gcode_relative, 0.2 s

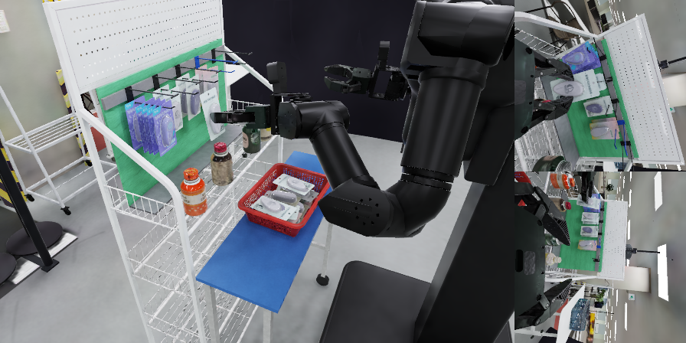R 340 -233 278, 99 15 7, 14 -99 9, 89. L 519 129 241, 98 -6 -20, -11 -96 -26, 38. Camera 50 872 618, 36 -76 -54, -91 -42 0

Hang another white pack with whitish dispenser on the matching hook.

T2 G91 G1 X8.9 Y0.2 Z0.7 A-0.1 B-1.5 C1.7 S22.7
